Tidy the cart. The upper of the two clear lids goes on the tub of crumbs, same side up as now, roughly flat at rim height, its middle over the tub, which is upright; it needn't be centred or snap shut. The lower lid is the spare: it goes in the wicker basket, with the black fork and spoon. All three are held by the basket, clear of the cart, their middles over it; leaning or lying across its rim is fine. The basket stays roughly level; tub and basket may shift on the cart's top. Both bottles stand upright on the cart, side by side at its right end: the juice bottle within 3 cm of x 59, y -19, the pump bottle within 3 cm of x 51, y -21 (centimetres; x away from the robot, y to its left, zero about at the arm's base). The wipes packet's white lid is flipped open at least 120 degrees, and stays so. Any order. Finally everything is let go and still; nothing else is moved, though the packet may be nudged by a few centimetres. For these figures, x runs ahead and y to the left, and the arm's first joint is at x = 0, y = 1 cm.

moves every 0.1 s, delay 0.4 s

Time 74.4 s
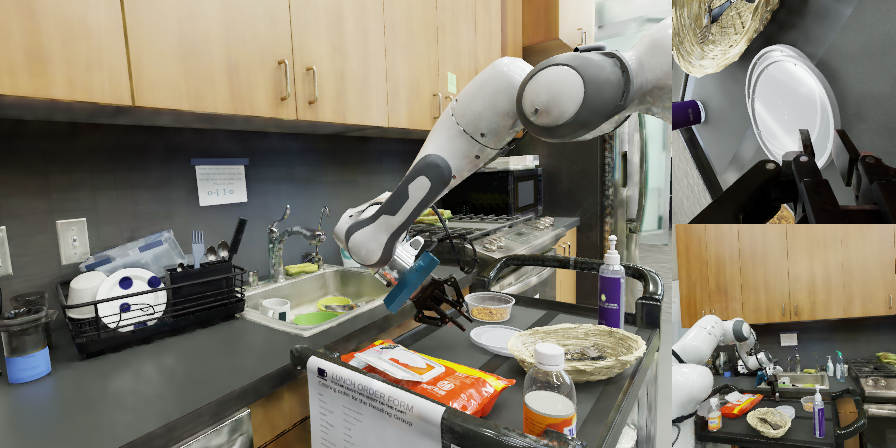C507 R565585461574566486434575510021e582480391

R498513509503496500500
R498510509503496500500
R498508508503496499500
R499507508502497499500
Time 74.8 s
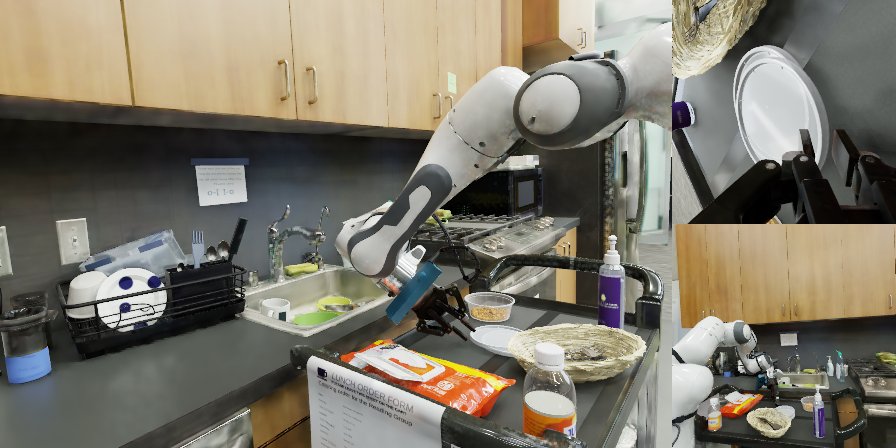C507 R565590460574566486435575509021e581482391

R499506508503497499500
R498506508503497499500
R498505508503497499500
R498505508502497499500
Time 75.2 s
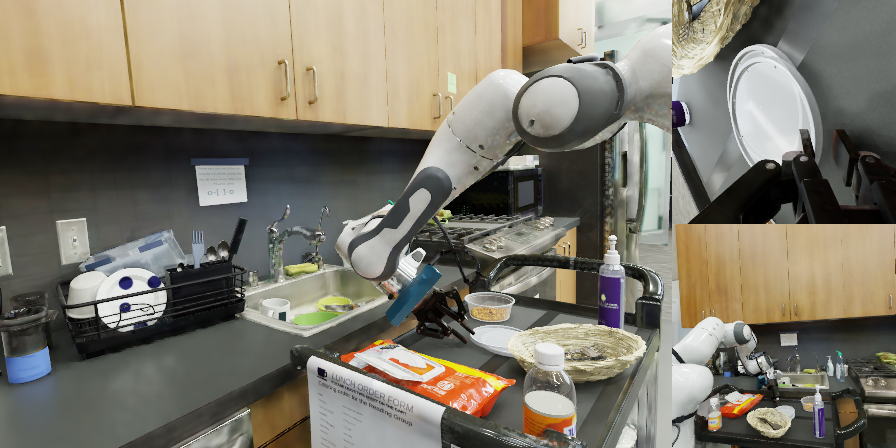C507 R565591461574566487434575509021e581483392

R498505508502497499500
R498505508502497499500
R498505508502497499500
R498505508502497499500
R498505508502497499500
R498504507502497499500
R497503505
R498503503
R498503502
R498503502
R498503502
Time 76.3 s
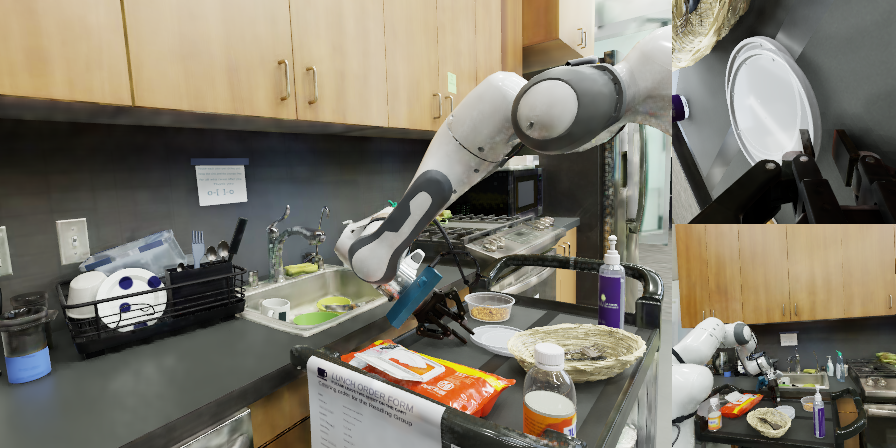C507 R565592462574566489435575508021e581484392

R498503501
R499503501
R499503501
R499503501
R499503501
R499503501
R499503501
R499501500
R500500498
R503499497
R505499496
R508499496
R510499496
R513499495
R515499495
R516499494
R516499493
R515499492
R513499492
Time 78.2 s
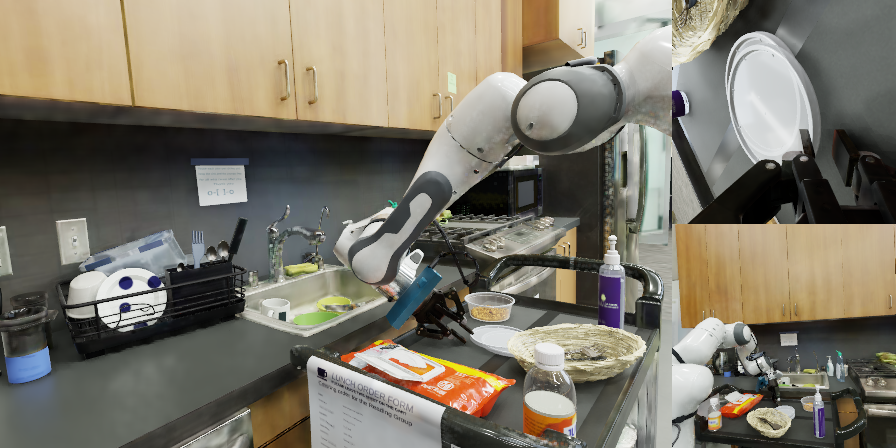C507 R566592463575566490435576508021e580484392

R512499492
R511499492
R510499492
R510499492
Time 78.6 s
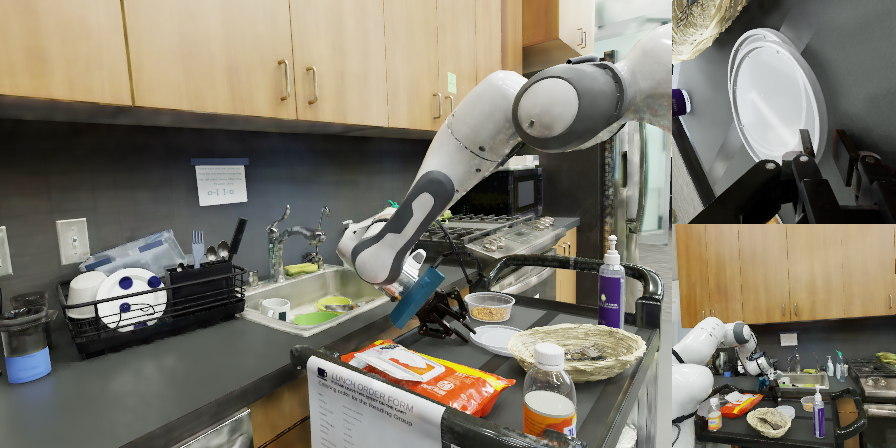C507 R567592463575565491435576508021e581483391

R510499491
R510499491
R509499491
R509499492
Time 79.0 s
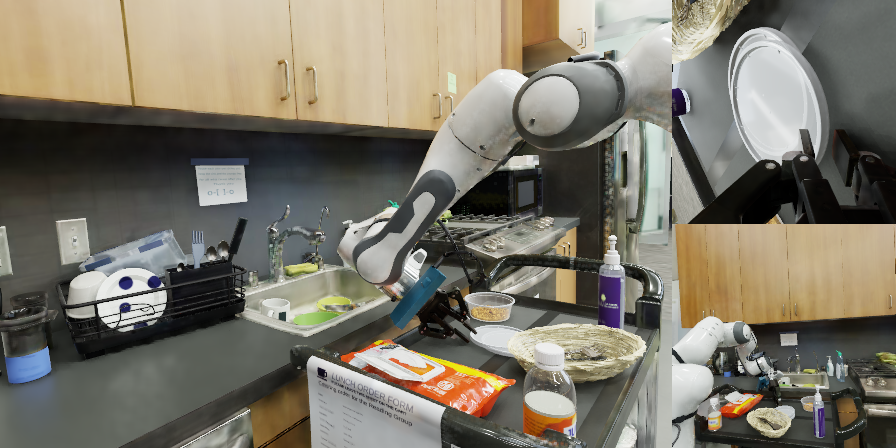C507 R567592463575566491435575508021e581482391

R508499492
R508499492
R508499492
R508499492
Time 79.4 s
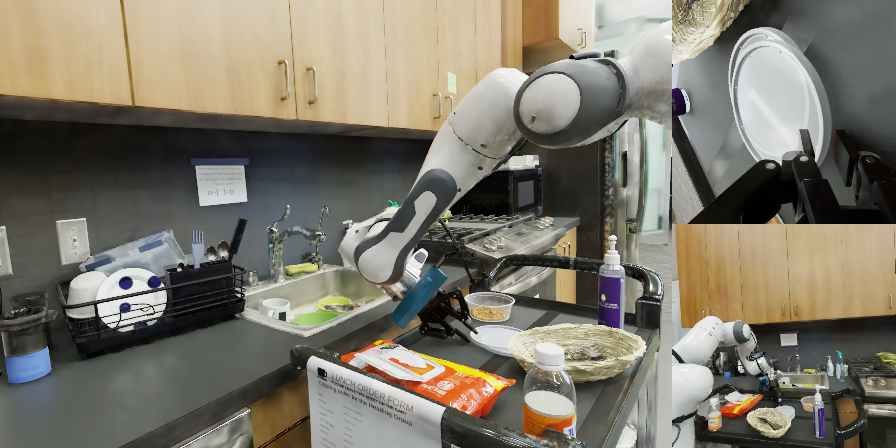C507 R568592463575566491435575508021e581482391

R508499492
R507499492
R505499494
R503499495
R502499496
R502499496
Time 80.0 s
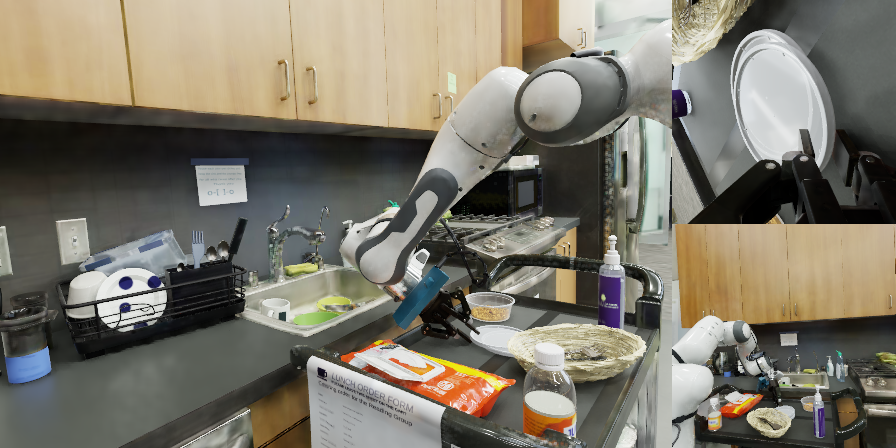C507 R569592463575566491435575508021e581481391

R502499496
R501499497
R501499497
R500499498
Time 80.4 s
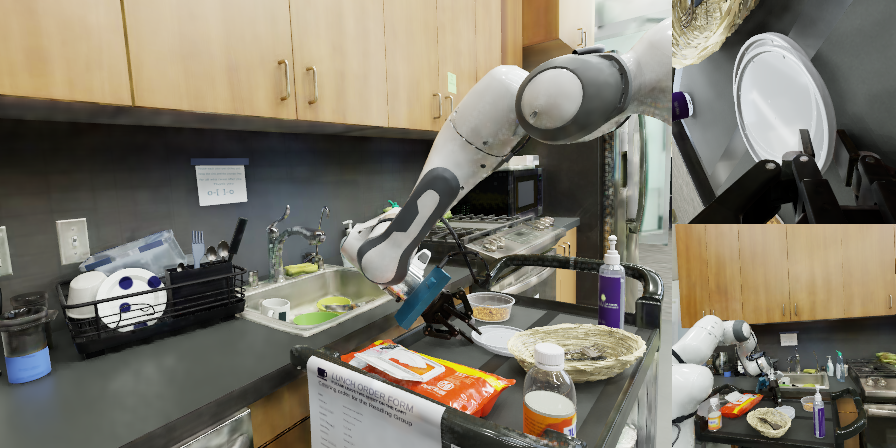C507 R569592462575566491435576508021e582480391

R500499498
R500499498
R500499498
R500499498
R500499498
R500499498
R499499498
R499499498
R499499498
R499499498
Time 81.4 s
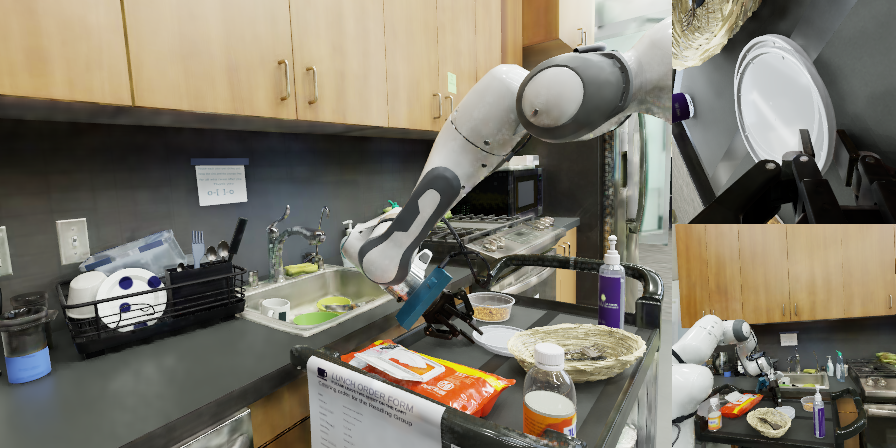C507 R570592462575565491435576508021e582480391

R498499498500501501480
R498499499500501501480
R498499499500501501482
R498498499500500501486
R497493501500500501486
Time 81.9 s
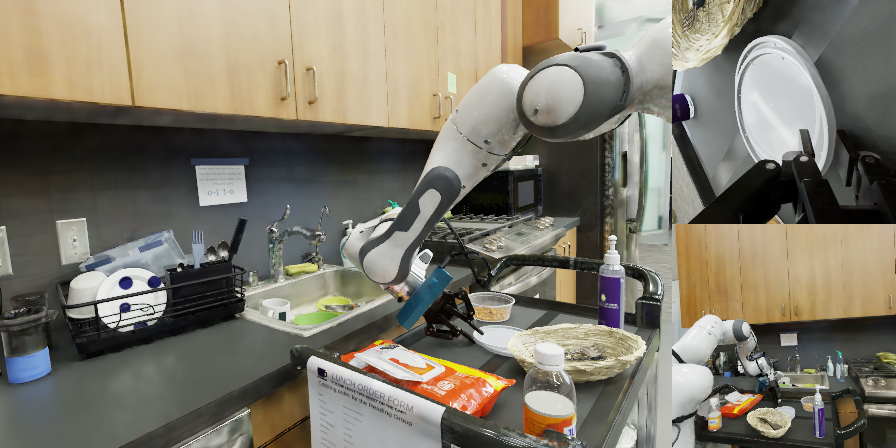C507 R570592461575565491435576508020e582480391

R497489504499500501486
R497481508
R496473511
R498460512
R499448513
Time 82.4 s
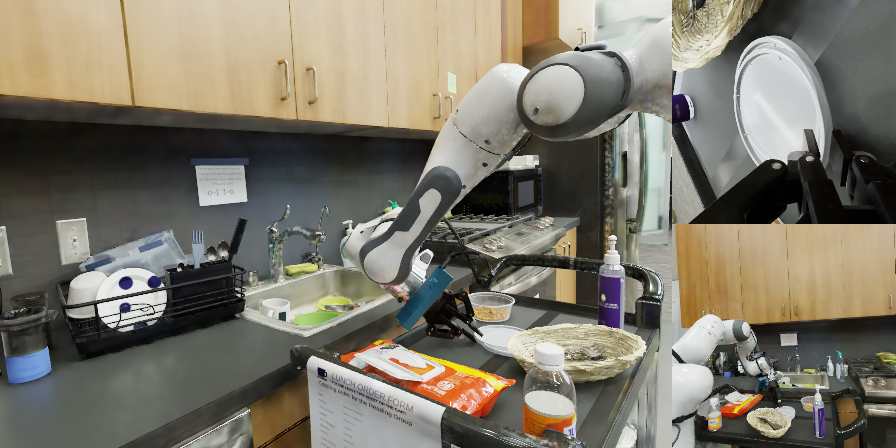C507 R570592461575566491435575509015e582479391

R501438513498498499490
R503433512498496498489
R507428519498485493490
R510425527498474488490
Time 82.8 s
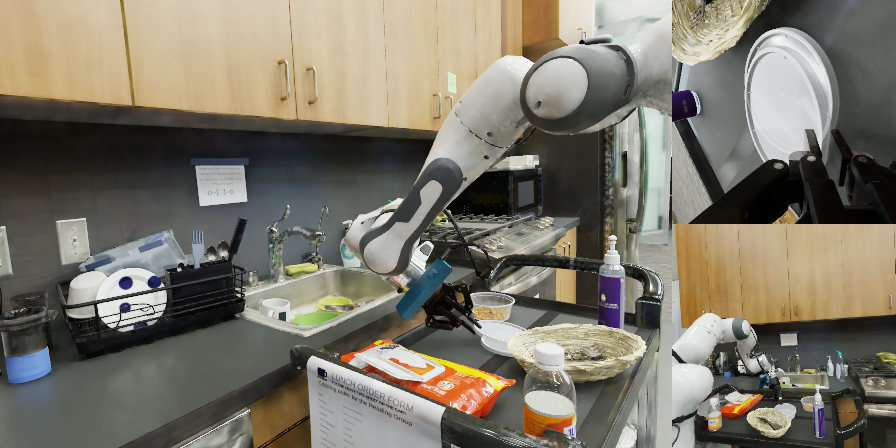C507 R570586463574567491434574510013e584477390

R517441545500460482490
R523458557502450477490
R522487555504450478490
R521508546504453480490
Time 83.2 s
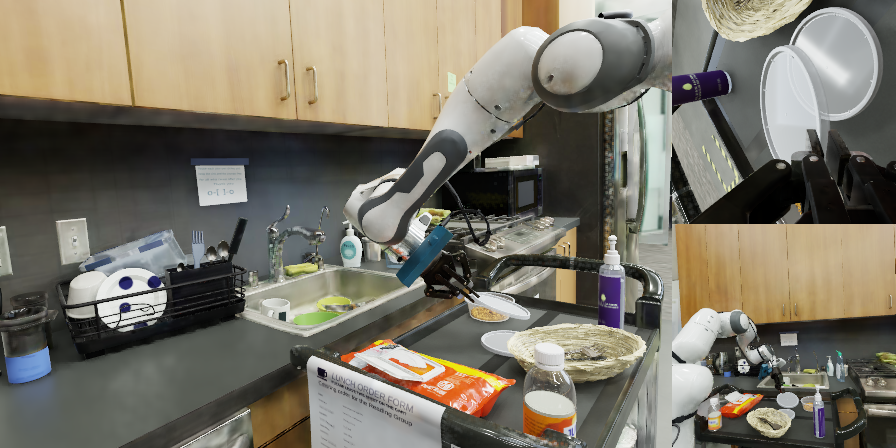C507 R572569469575566496434575506011e587470387

R515523527502466485490
R509529514502477490490
R502528507502488494490
R496526506503493496490
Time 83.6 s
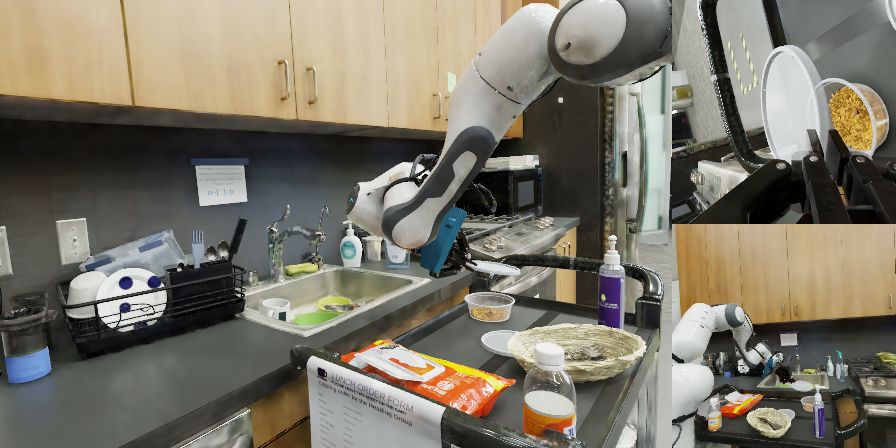C507 R577560486579550535452586484011e588464383

R493520509503496497490
R493516511504497497490
R493511513504498497490
R493507515504498497490
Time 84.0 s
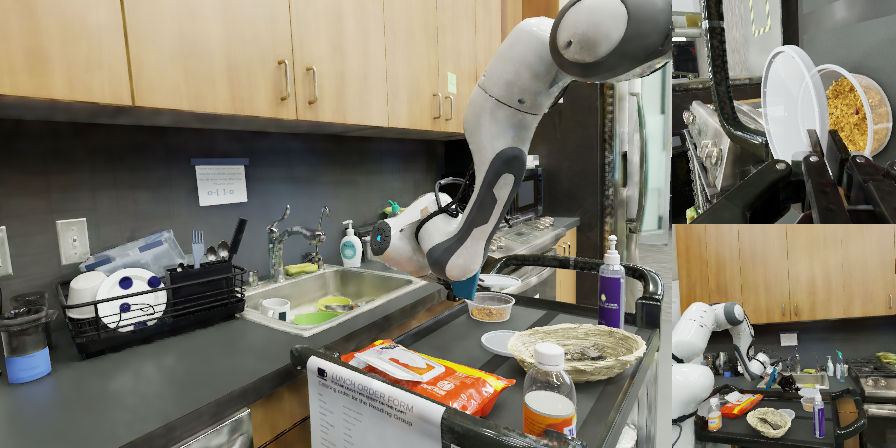C507 R582571489573544552465590473011e589463383

R492504516504498497490
R491503517504498498490
R491502517504498498490
R491502518505498498490
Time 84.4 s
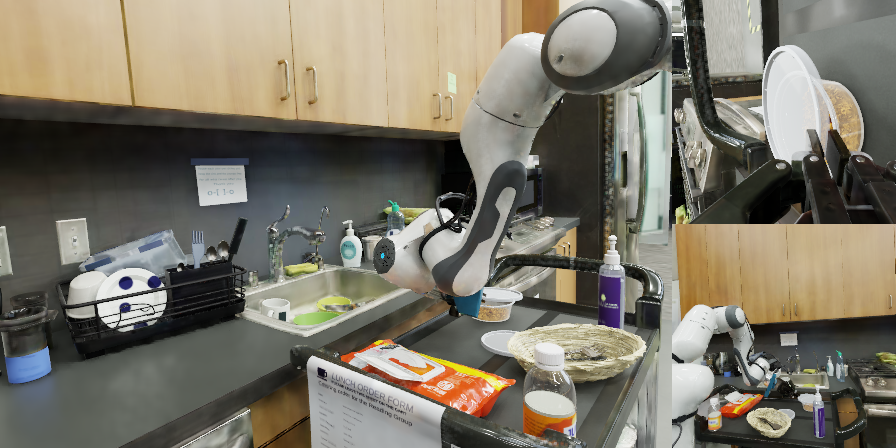C507 R582579487572544553466590472011e587466384

R490502517504498498490
R490501517504498498490
R489500516503499498490
R489500516503499498490
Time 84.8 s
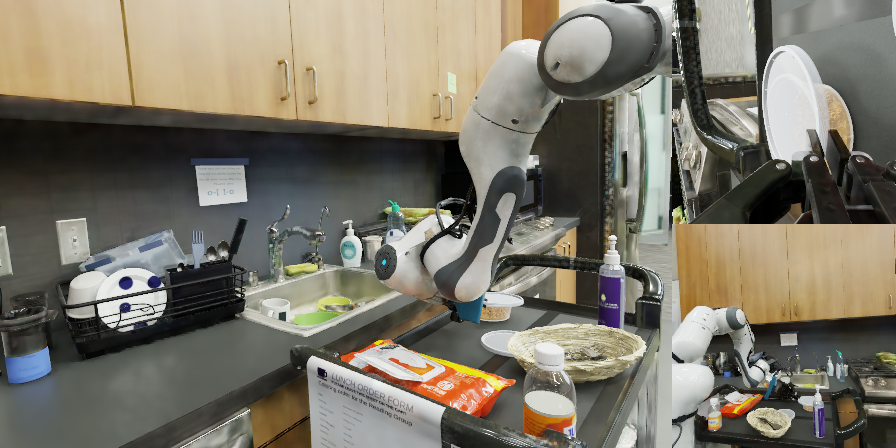C507 R582581487572544553466590472011e586468385

R489500516503499498490
R490500515503499498490
R490500515503499498490
R490500514503499498490
R490500514503499498490
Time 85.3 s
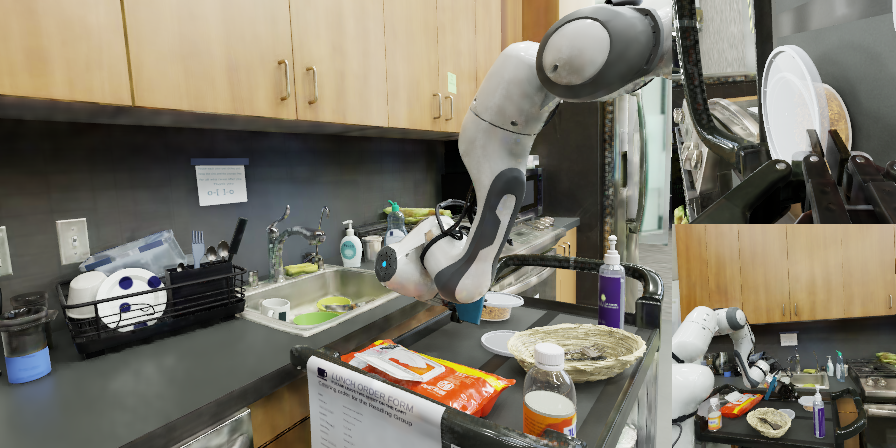C507 R583582488572544554466590473011e586468385

R490499514503499498490
R490499514503499498490
R490499514503499498490
R490499514503499498490
R490499514503499498490
R491499513503499498490
R492498511502499498490
R494497508
R496496506
R497496504
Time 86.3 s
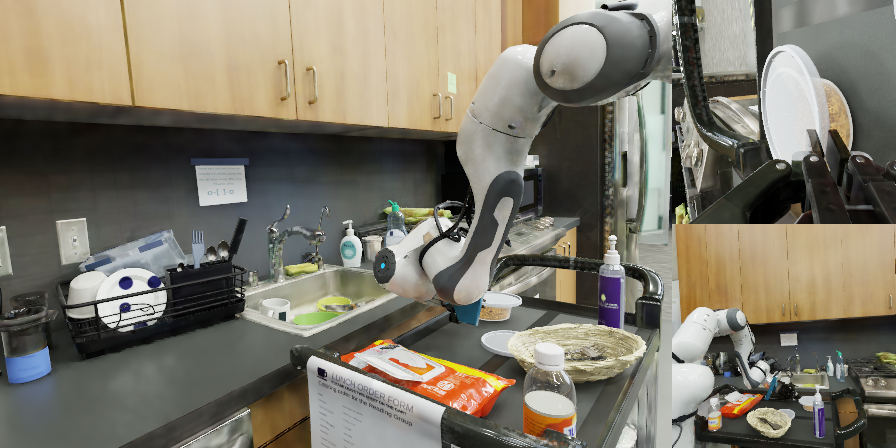C507 R582582489572543554466590474011e585469385

R498496503
R498495503
R498495503
R499495503
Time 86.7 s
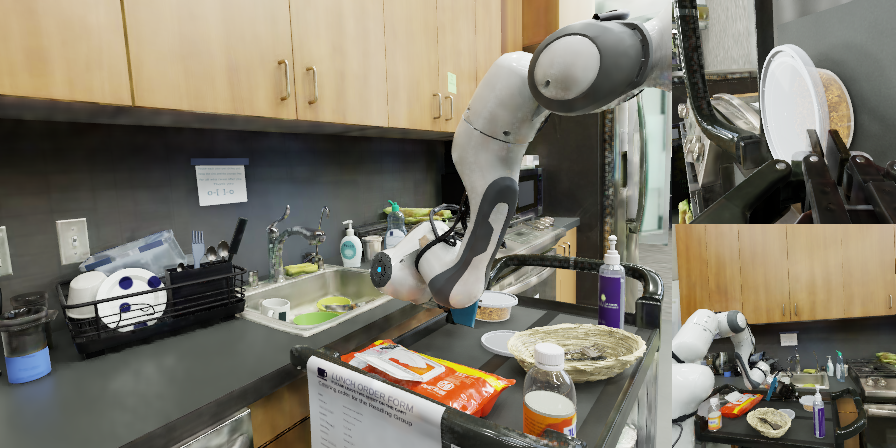C507 R580583491573541555467591475011e584471386

R499495503
R499495503
R499495503
R499495503
R499495502
R499496502
R500496501
R500496501
R500496501
R500496501
R501496501
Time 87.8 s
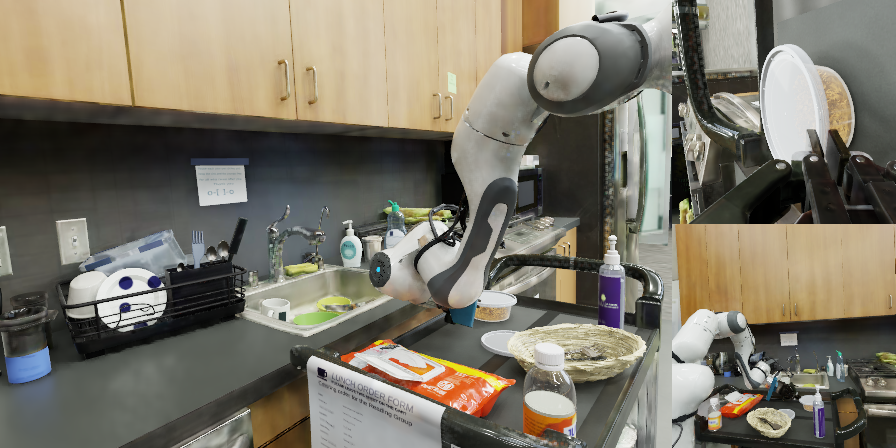C507 R580583491572541555467591475011e584472386

R501496501
R501496500
R501496500
R501496500
R501496500500500499520
R501496500500500499520
R501496500500500499520
R501496500500500499511
R501496500
R501496500
R501496500
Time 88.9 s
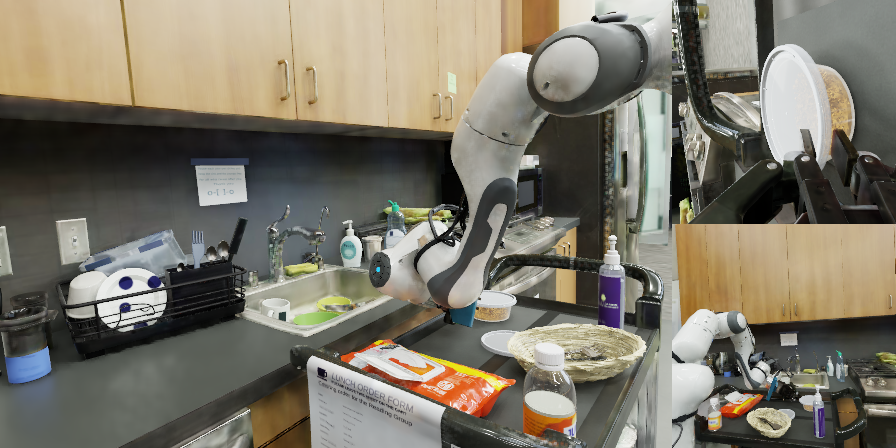C507 R580583491572541555467591475024e584472386

R501497500
R500498500
hold
hold
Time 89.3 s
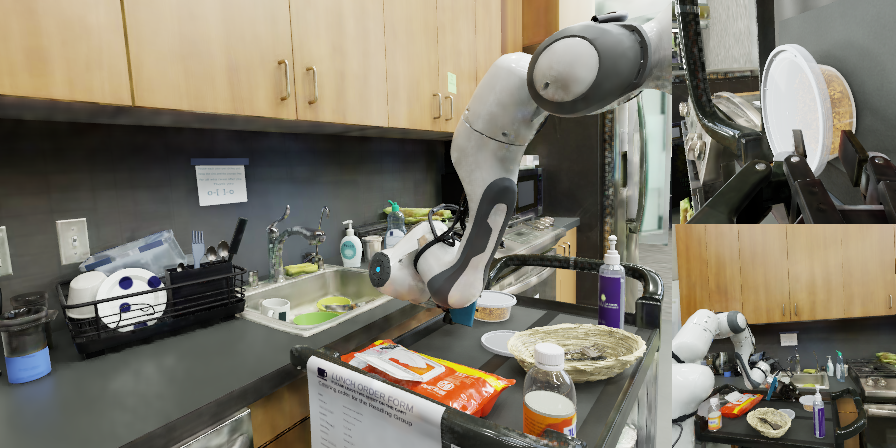C507 R580583492573541555468591475031e584472386

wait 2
R500499499
R496498496
R492498493
R487491488
R483486485
R482469483498501502500
R484455481496502503500
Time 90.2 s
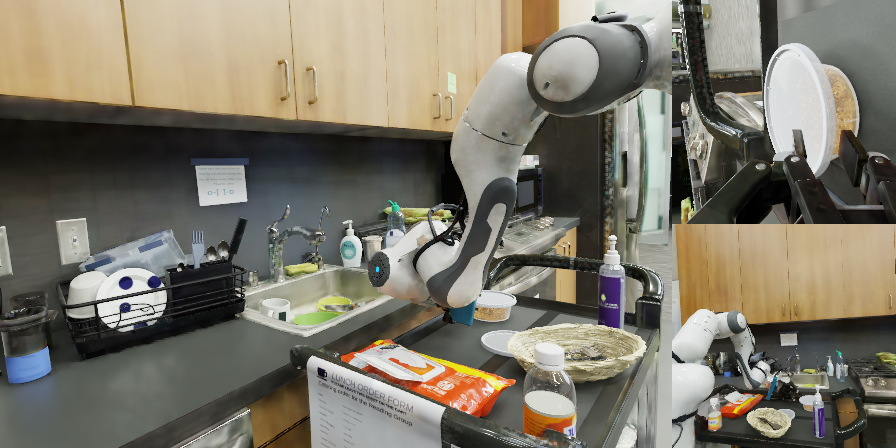C507 R580582492573540555468592475031e583472386

R490451480488504506500
R496453479481505509500
R500459475471499513500
R503464471465493516500
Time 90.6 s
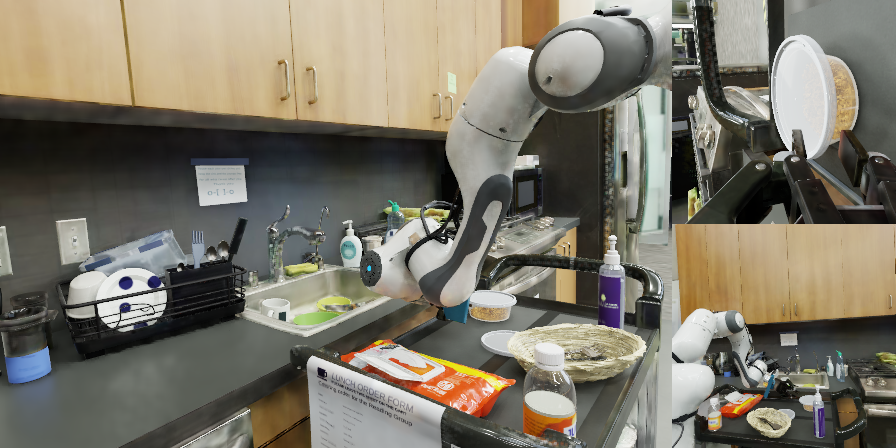C507 R575577490573538557470592476031e583470383

R503472464460482520500
R502478457459473524500
R501485448458464528500
R502490445462463528500
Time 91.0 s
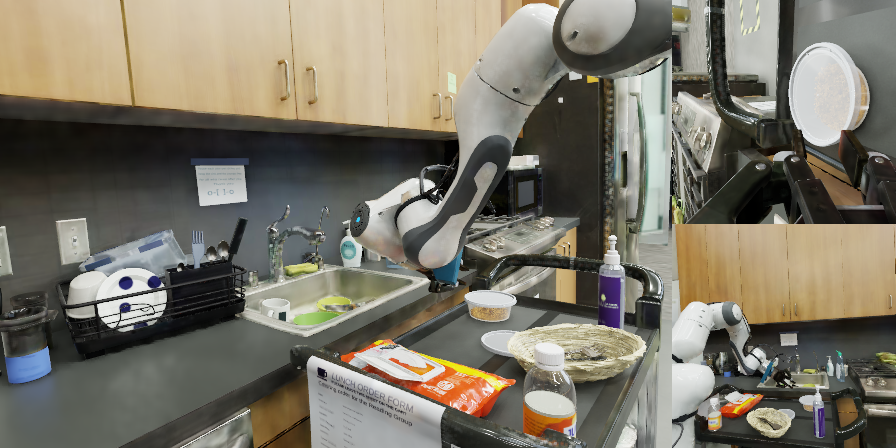C507 R571563486571552548465585460031e590461379

R502493452472469524500
R501497454475471523500
R498500462481477520500
R496503463479476521500
